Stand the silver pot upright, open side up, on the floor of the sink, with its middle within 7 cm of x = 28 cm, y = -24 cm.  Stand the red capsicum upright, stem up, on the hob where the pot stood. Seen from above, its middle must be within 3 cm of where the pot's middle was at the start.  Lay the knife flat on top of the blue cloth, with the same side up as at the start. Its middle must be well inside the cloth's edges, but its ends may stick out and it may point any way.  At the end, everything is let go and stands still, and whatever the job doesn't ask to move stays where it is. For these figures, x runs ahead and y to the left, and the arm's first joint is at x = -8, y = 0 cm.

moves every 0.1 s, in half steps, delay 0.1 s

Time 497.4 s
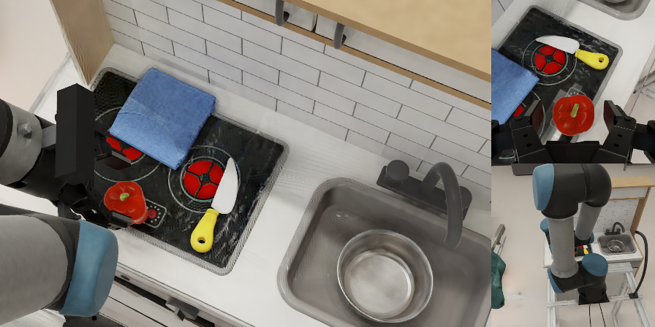C568 R463704324550587503508499400061

R502466503
R501472502
R501472502
R501470502
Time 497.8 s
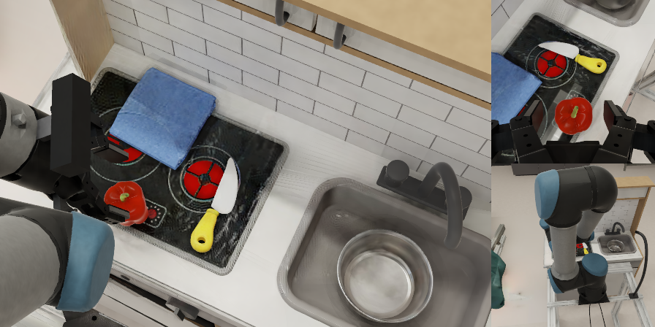C568 R463699324550587503508499400061

R502464503
R501472502
R501484502
R501494502
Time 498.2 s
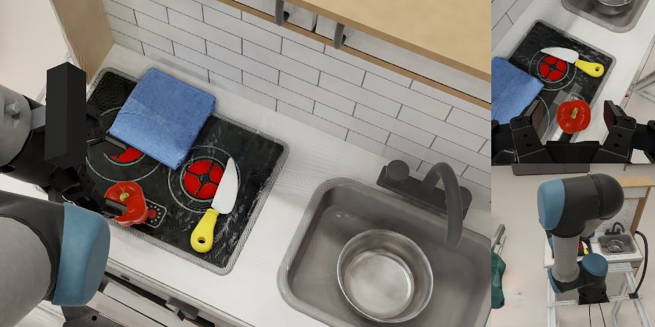C568 R463694324550587504508499400061

hold
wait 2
R503500501498496501500
R506504499495492503500
R510506497491490505500
